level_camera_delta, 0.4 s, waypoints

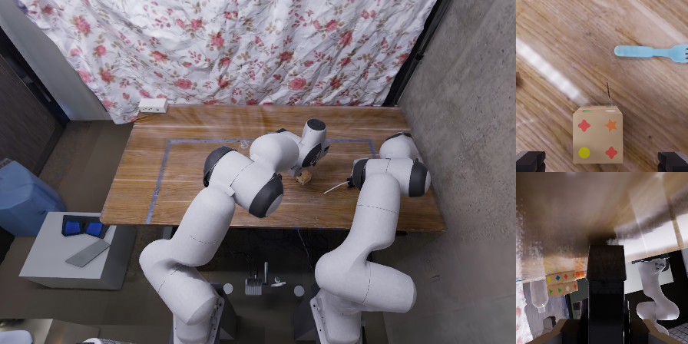R 425 1074 673, -96 10 -27, 25 -18 -95, 30. L 205 1035 709, 1 100 0, 78 -1 63, 76. Camera 1128, -1 83 56, 100 1 0

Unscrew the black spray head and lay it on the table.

R500500500500500500489 L497500498499499501501
